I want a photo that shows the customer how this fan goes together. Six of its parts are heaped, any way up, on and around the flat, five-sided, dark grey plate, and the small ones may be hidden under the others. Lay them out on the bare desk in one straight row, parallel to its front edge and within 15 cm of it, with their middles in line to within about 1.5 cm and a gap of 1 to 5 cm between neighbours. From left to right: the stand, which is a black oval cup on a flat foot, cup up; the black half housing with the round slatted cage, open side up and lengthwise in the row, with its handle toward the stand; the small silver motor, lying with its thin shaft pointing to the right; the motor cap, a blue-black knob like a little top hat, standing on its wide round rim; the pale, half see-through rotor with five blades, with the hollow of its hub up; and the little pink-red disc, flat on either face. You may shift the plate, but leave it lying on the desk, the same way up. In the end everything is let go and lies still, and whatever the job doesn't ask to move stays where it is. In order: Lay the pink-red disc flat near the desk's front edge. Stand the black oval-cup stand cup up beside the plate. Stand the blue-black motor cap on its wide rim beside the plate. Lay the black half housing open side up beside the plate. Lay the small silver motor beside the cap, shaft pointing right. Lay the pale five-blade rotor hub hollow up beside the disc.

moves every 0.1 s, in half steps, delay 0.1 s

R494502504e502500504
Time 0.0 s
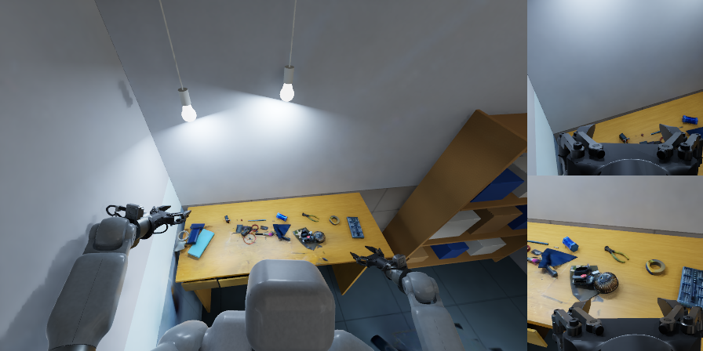C545 R613751374469562571592503538090e630706228 L418673377523561576596497473090e421620235

R478510514498494504500e510500518
R449520525496486508500e521500540
R427530536494482512500e531500563
R405538544492478514500e536496583
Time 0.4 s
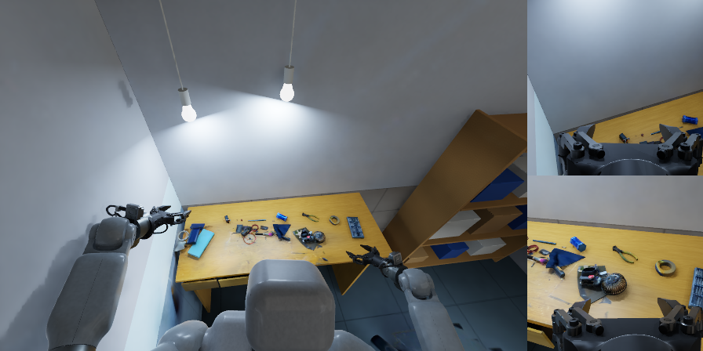C545 R607754377462563568590507543090e632705233 L418673377523561576596497473090e421620235

R389544548488474514500e540490603
R379550545484470512500e537482621
R373556541482468508500e533474637
R373560533480466504500e523462647
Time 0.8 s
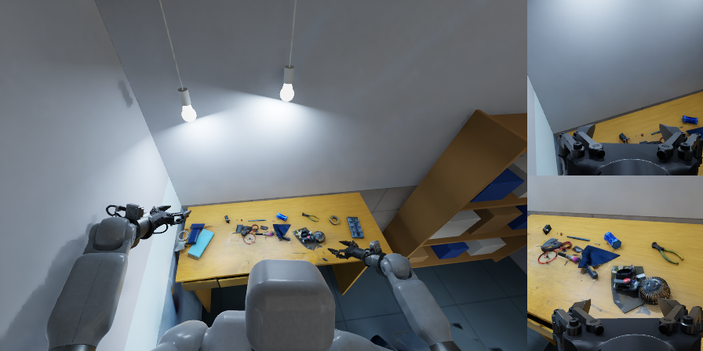C545 R586763386445564554580520557090e639703253 L418673377523561576596497473090e421620235

R381564524478466500500e511450652
R398570516478468494500e497438656
R416578508476472487500e481426654
R448568509476474477500e463408651
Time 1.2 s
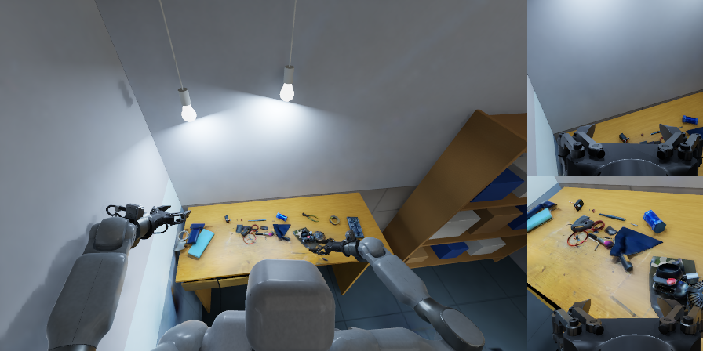C545 R562779389436572528565532569090e639691284 L418673377523561576596497473090e421620235

R476554517483476472500e447402643
R504548520485480468500e433400627
R529538525489486464500e422398610
R549520537493488462500e414398594
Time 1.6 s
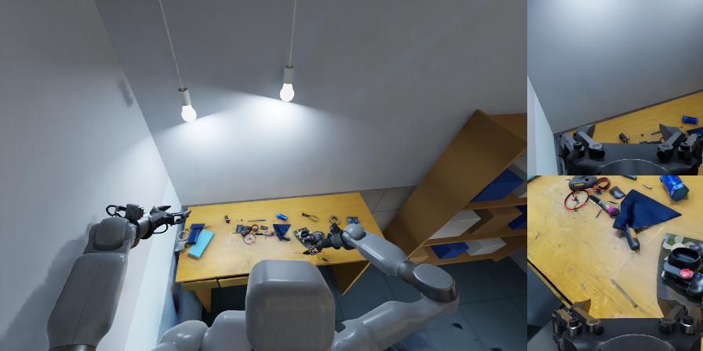C545 R561789392449585511562527573090e628673309 L418673377523561576596497473090e421620235

R567504543497492460500e408404578
R575488550501494462500e409410562
R575474550503496464500e413420546
R569466549505498468500e421434534
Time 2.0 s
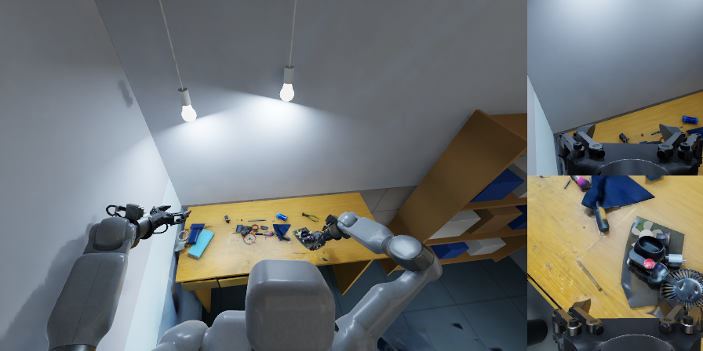C545 R574788399469595508564515575090e614658321 L418673377523561576596497473090e421620235

R557462545505498474500e432446523
R545468535504498480500e448460515
R530478523504498488500e468476507
R514490508502500494500e486488502
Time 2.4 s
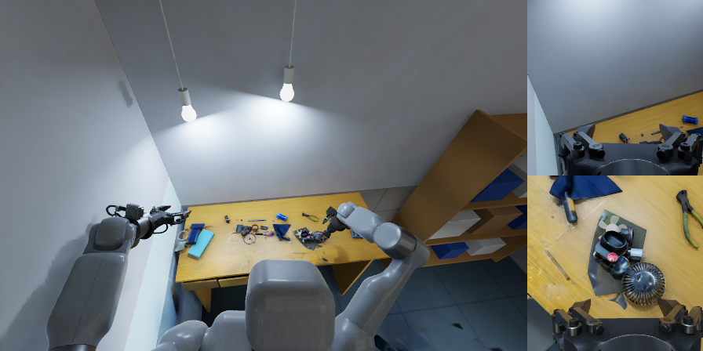C545 R584782407484598511565502576090e602648326 L418673377523561576596497473090e421620235

R506496502
hold
hold
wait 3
R472492511502492508460
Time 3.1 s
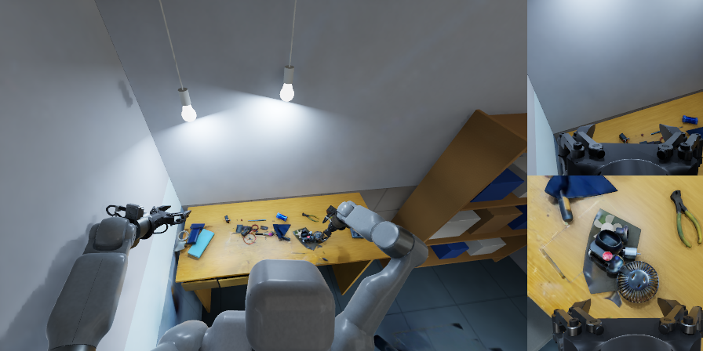C545 R585781407485598511565501576090e601647326 L418673377523561576596497473090e421620235

R450486519504486514460
R452488523504486512469
R464506515502490510471
R470518513502492508479
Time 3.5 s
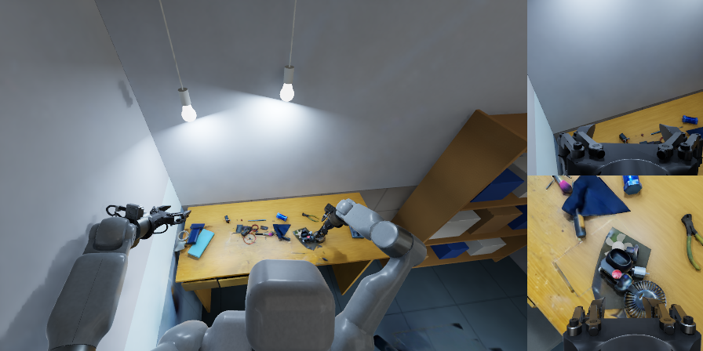C545 R577779410477597512559504581048e601648327 L418673377523561576596497473090e421620235

R476522507500494506487
R480518506500494504500
R484514508502496504500
R486512506502496504500
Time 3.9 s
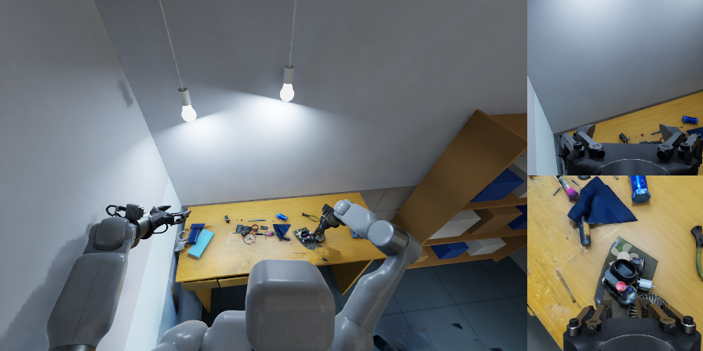C545 R572783412473596511555506583031e600652330 L418673377523561576596497473090e421620235

R488510506
R488510506500496504500
R486510506
R490510504
